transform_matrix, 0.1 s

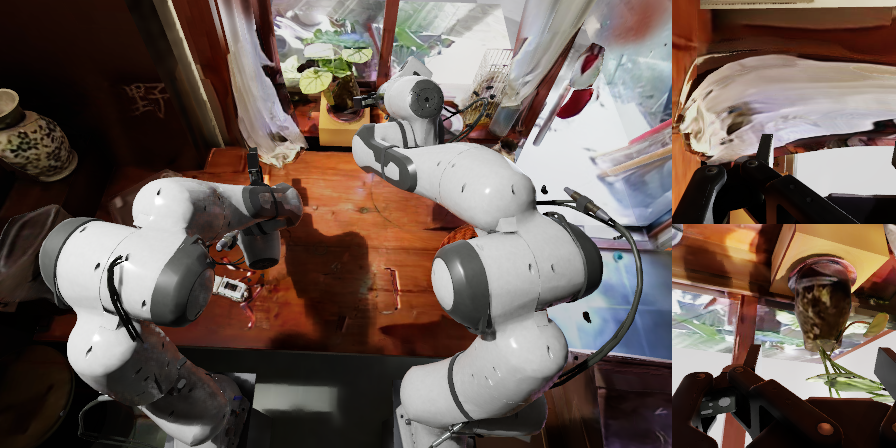R 723 -110 363, 70 20 -68, -28 96 -1, 89. L 604 217 229, 97 21 -14, 14 2 99, 89. Camera -92 -33 1156, 48 2 -88, 4 -100 0
right matrix: -0.653 -0.278 0.705 0.723 -0.196 0.961 0.197 -0.110 -0.732 -0.009 -0.682 0.363; gripper: 0.089
left matrix: -0.212 0.142 0.967 0.604 0.977 0.020 0.212 0.217 0.010 0.990 -0.143 0.229; gripper: 0.089

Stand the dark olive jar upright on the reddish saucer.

right matrix: -0.656 -0.278 0.702 0.725 -0.195 0.961 0.198 -0.110 -0.729 -0.007 -0.684 0.361; gripper: 0.088
left matrix: -0.213 0.141 0.967 0.604 0.977 0.020 0.212 0.217 0.011 0.990 -0.142 0.229
